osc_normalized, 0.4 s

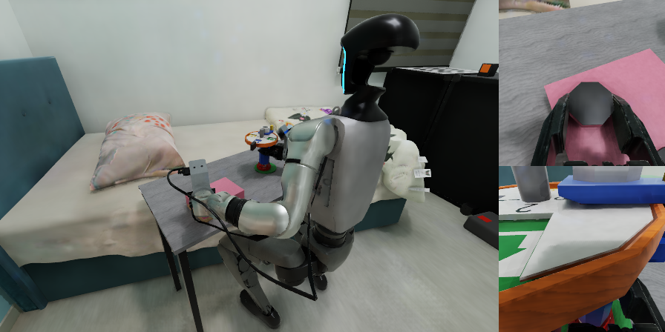R 358 -28 183, 89 45 -5, 45 -89 0, 40. L 266 295 151, 84 -29 -45, -33 -95 0, 42. Camera -272 501 563, 70 -51 -49, -59 -81 0

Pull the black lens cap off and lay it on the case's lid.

[0.000, 0.000, 0.000, 0.000, 0.000, 0.000, 1.00, 0.005, -0.005, 0.004, 0.000, -0.011, 0.001, -0.56]
